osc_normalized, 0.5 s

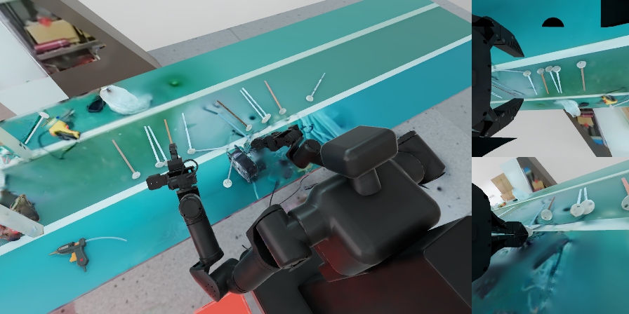R 512 -21 25, 63 38 -68, -73 -1 -68, 0. L 530 363 156, 73 -15 -67, 65 -15 74, 108. Camera -60 403 1057, 45 -25 -85, -48 -88 0

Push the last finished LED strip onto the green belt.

[0.416, 0.059, -0.011, 0.000, 0.000, 0.000, 1.00, 0.000, 0.000, 0.000, 0.000, 0.000, 0.000, -0.99]
